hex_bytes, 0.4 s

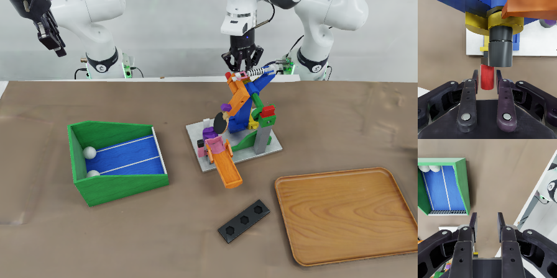R -366 556 673, 13 99 4, -32 0 95, 29. L 129 757 793, 11 96 -25, -94 2 -33, 29. Camera 896, 2 82 58, 100 -2 0

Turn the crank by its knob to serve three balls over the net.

800800800800800800ACC8028027FC8027FD7FA7EF
